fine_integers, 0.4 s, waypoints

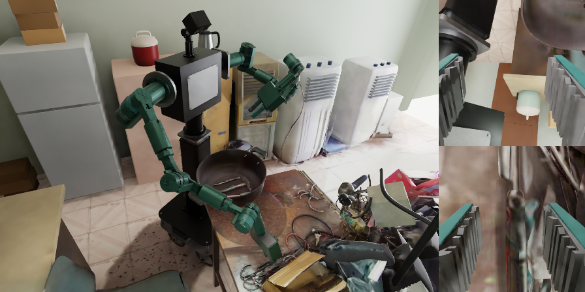R 671 -360 28, 26 17 -95, 88 -45 16, 34. L 308 84 397, -53 -44 -72, 72 -68 -12, 45. Base. Camera 870 -998 1015, -48 67 -56, 81 58 0
67098,-35955,2788,-26170,-16505,-5004,3380,30848,8350,39686,25021,11535,-10651,4547,0,0,0

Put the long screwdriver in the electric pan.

67135,-36149,2276,-26179,-16510,-4984,2555,30835,8342,39671,25017,11533,-10660,4602,-2,-1,-4
